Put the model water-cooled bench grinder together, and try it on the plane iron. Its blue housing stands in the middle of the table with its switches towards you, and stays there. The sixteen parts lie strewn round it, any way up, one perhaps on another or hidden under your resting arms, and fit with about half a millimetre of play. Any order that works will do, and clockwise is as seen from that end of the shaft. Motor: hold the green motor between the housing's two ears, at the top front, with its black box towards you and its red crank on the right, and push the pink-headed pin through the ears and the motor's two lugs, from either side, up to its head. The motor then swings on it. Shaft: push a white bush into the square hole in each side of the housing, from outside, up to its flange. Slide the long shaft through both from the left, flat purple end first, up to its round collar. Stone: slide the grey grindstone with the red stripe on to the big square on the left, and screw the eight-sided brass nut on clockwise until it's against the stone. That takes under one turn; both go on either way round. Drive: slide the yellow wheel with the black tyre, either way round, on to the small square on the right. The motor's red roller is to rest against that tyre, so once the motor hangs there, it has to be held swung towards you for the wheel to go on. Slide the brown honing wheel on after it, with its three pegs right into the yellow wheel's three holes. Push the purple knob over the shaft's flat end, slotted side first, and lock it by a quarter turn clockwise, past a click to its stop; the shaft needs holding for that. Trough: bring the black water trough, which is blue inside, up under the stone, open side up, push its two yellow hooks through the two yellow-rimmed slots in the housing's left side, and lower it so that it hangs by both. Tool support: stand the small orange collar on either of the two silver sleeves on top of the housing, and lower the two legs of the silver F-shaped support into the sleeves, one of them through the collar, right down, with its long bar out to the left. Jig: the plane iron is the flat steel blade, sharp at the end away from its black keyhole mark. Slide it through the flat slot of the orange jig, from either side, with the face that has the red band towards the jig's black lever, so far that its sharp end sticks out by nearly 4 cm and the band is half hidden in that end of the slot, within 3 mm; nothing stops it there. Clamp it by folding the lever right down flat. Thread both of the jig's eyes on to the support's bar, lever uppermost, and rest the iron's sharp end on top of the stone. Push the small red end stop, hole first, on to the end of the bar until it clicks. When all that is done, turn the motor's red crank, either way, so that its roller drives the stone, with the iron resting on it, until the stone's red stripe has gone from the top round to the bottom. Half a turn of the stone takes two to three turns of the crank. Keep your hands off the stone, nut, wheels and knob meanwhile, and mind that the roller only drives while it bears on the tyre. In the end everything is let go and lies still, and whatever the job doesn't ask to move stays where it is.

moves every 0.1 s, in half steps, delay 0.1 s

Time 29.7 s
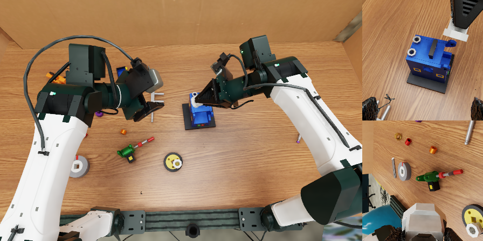C568 R512635318418557499556581517024 L485623316571561535537509408063

R472468476493492525490 L532514488504528489500
R481474476493494521490 L527514488502524488500
R486474478494494517490 L527512490501522490500
R486472478495494515490 L527514488501524490500
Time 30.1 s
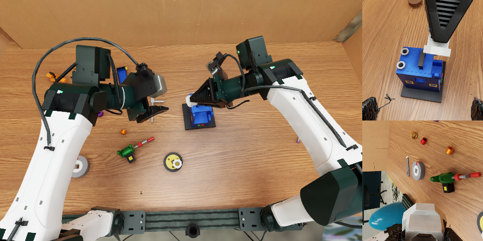C568 R508633317414551496550585517024 L489624315577557528526512404063

R486470478497494516490 L527514490501522490500
R489472482497496514490 L522514491501520490500
R492476480496496511490 L520514490499518489500
R494476481497496509490 L517514493499514491500
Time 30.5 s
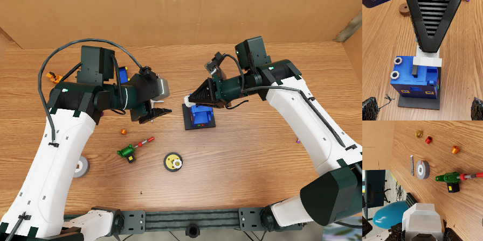C568 R507633317413549495547586518024 L491624314580555524519514403063

R494476481497496509490 L514512496496510492500
R496476482497496509490 L510512497496508494500
R497478484497498509490 L510512497494506494500
R498482487500498506490 L509512499493506496500
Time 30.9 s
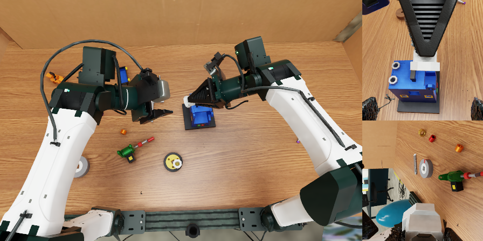C568 R507632316412547494545588517024 L492624313582553522516516403063

R499486491 L507512498493506496500
R499490496 L507510498495504496500
L504504495
L501502496
